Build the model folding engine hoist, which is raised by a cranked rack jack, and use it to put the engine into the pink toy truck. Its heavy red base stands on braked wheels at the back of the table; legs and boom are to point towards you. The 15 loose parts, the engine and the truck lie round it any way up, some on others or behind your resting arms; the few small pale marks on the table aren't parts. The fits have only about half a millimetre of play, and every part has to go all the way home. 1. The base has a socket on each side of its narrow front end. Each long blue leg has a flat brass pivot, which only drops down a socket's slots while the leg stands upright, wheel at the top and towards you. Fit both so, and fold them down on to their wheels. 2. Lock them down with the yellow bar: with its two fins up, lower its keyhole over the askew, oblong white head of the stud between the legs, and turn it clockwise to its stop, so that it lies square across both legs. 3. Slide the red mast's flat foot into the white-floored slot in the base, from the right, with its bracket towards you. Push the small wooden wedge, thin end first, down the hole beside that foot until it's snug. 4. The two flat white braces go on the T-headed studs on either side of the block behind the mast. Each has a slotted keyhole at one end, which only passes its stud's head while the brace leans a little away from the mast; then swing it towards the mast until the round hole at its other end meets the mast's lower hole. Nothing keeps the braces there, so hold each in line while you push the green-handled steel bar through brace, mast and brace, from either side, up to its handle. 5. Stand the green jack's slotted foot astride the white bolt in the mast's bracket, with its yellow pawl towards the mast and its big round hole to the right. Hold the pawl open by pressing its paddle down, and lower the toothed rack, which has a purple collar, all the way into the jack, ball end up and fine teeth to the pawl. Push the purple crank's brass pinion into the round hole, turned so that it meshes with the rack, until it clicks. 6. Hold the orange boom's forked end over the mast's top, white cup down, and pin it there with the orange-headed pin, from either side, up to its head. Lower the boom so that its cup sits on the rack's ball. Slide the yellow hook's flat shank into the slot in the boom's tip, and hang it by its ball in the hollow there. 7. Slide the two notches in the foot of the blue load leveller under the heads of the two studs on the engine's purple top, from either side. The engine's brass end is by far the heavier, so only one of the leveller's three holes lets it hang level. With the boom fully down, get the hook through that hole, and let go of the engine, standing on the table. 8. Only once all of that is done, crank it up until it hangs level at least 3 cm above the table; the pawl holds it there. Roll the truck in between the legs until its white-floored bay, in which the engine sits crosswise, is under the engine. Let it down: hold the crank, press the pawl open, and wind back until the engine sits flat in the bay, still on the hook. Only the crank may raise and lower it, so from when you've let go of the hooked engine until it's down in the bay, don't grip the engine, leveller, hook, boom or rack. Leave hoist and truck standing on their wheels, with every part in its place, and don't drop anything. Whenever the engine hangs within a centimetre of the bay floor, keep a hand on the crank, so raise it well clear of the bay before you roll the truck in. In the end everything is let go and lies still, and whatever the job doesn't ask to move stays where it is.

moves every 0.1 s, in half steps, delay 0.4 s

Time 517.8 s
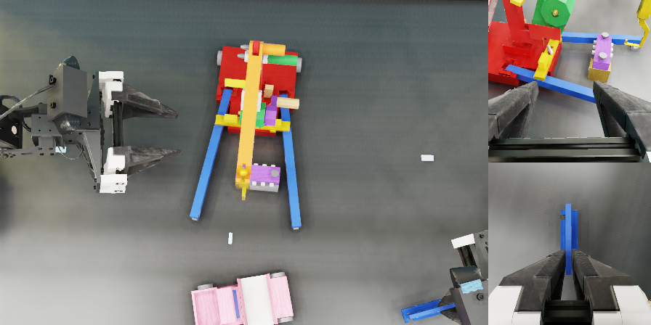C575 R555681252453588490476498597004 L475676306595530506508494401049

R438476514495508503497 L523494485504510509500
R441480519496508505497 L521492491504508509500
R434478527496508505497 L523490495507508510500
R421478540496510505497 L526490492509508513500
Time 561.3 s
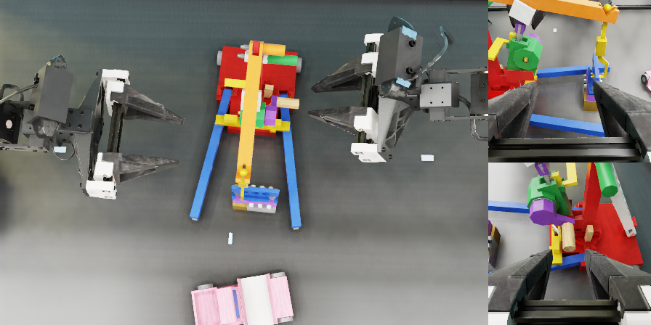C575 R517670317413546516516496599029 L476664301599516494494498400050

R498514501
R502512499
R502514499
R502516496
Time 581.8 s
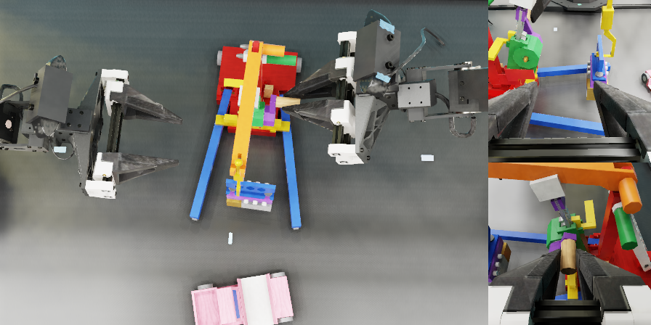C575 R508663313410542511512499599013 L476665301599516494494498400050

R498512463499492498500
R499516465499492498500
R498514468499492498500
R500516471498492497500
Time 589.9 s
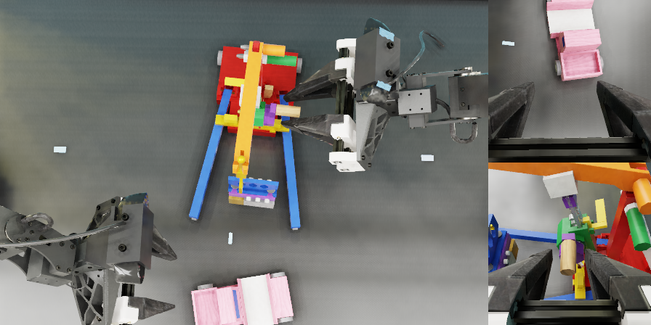C575 R508663311410542509510500599030 L475674259567574490502484401056

L525502476513488494500
L525502484510492493500
L522502490506494494500
L521502491504496495500
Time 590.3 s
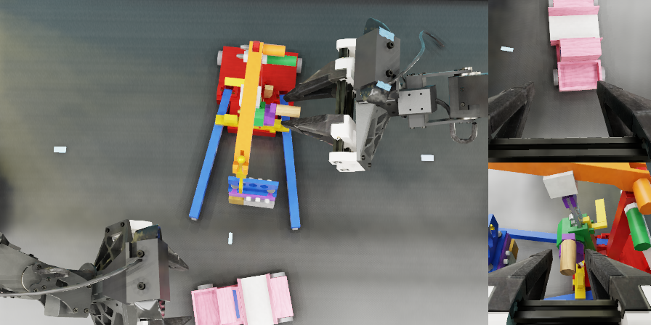C575 R508663311410542509510500599030 L479678255567574502510493401056

L521502489503498493500
L520502490503498493500
L520500490504498495500
L516496492504498495500
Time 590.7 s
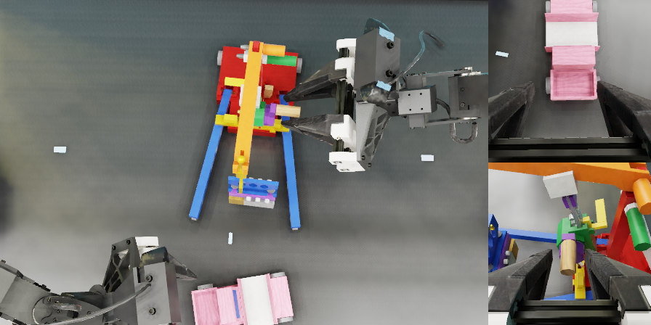C575 R508663311410542509510500599030 L482680253568573509515498401056

L513494494
L507492493
L507490493
L508488495
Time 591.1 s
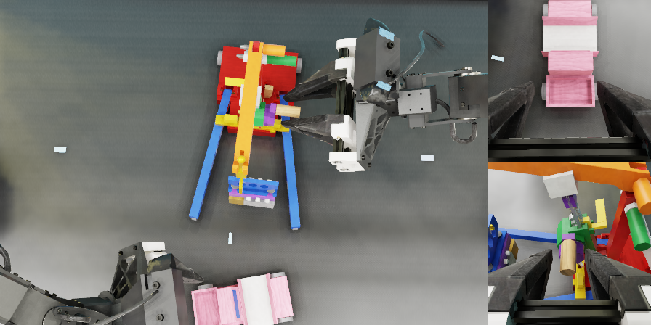C575 R508663311410542509510500599030 L484681252569572511517499401056

L507492496
L506492494
L502496496
L503496498
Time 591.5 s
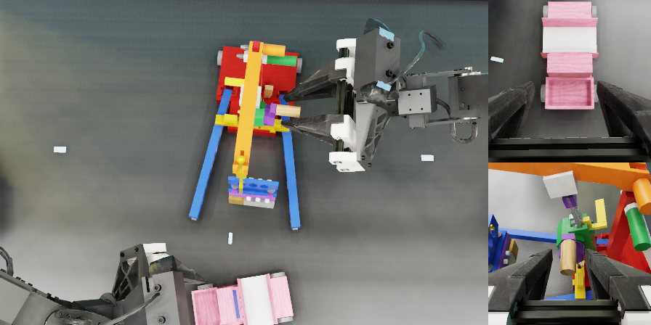C575 R508663311410542509510500599030 L484681252569571511517499401056

hold
hold
hold
hold
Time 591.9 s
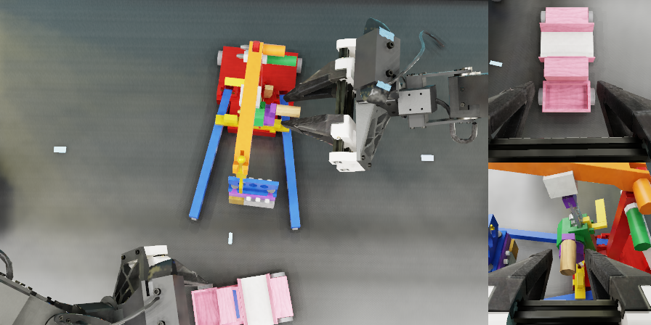C575 R508663311410542509510500599030 L485680251570570512517499401056

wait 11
L508510502
L519520504502502499500
L523526506
L524526508
L517514503
L514512503
L513512506
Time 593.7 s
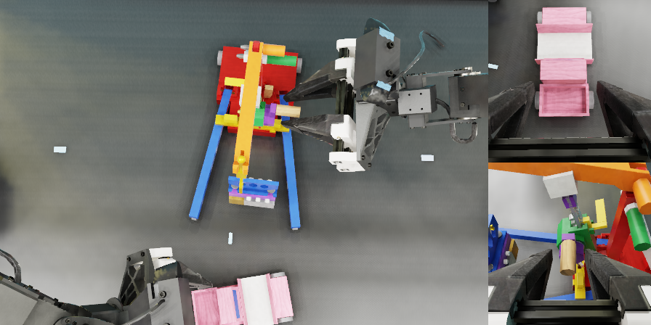C575 R508663311410542509510500599030 L487683251571570511516500401056

L512508504
L510510505
L510510505
L508508505
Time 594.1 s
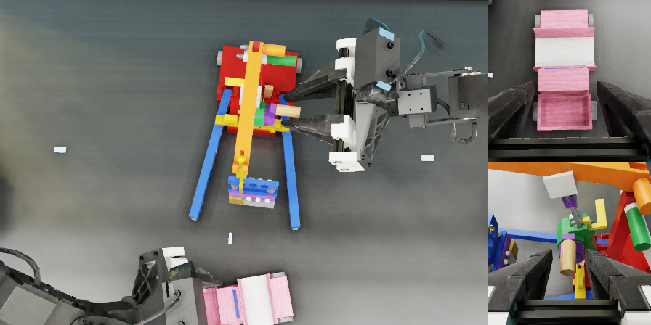C575 R508663311410542509510500599030 L489686252571570511515500401056

L508506505
L509506503
L509506506
L508504505
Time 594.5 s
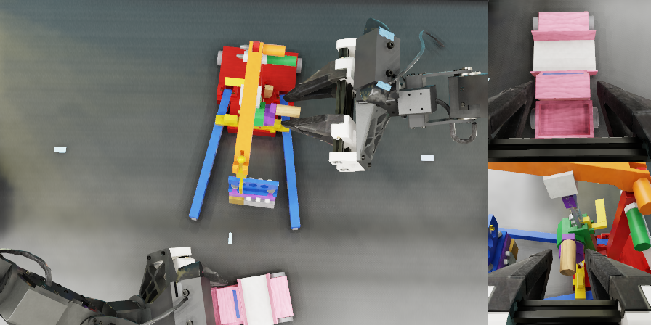C575 R508663311410542509510500599030 L491688252571570511515500401056

L505502504
L502500503
hold
hold
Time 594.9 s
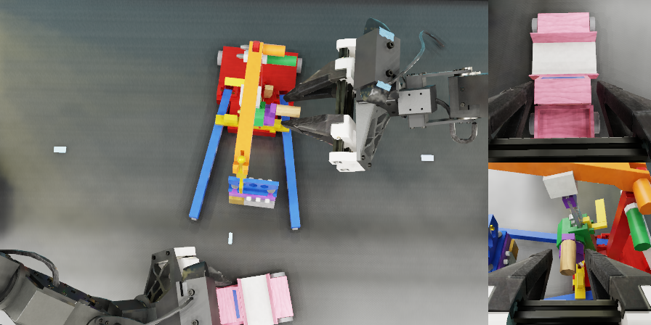C575 R508663311410542509510500599030 L492689252571570511515500401056

L502498503
L502498503
hold
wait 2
L500500500500500500460
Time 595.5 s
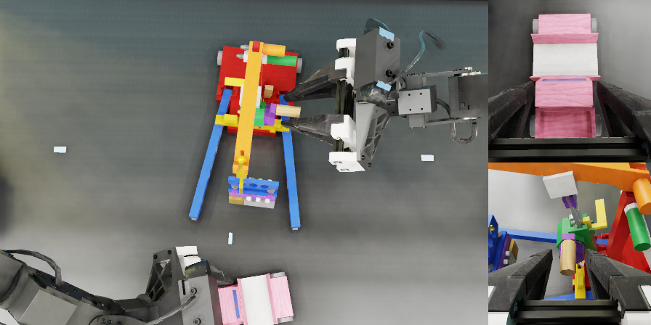C575 R508663311410542509510500599030 L493689253571570511516500401056

L500498500500500500460
L500498500500500500460
L500500500500500500460
L500498500500500500460
hold
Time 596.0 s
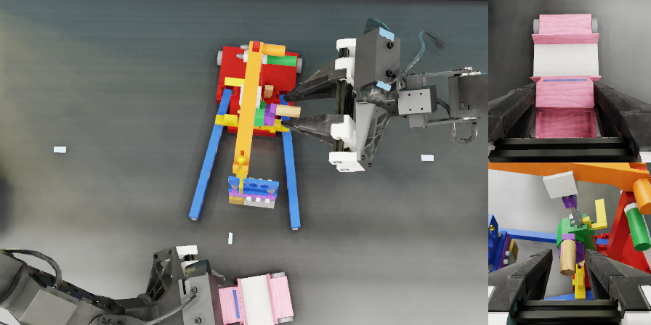C575 R508663311410542509510500599030 L493689253571570511516500401044

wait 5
L500480500
L499462503
L508444505498490497490
L517434508496480493490
